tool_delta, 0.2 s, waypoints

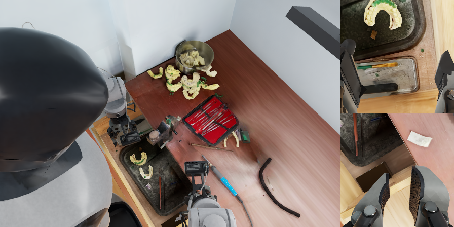R 87 889 231, -2 85 53, 100 0 4, 20. L -180 1001 468, 13 94 -33, -92 -1 -38, 74. Camera 994, 0 86 51, 100 0 0

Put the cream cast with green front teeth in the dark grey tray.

R500500500500500500501 L502498493501499500501
